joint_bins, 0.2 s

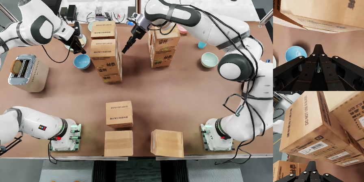R joints 25 38 21 -74 41 111 -44, 440 102 322, -45 63 -63, 77 -8 -63, 0. L joints -20 -21 3 -138 -15 122 67, 430 351 329, 4 -26 -96, -98 -22 2, 0. Camera -96 15 1025, 36 1 -93, 0 -100 -1

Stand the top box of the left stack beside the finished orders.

128 128 128 128 128 128 128 0 128 128 128 128 128 128 128 0
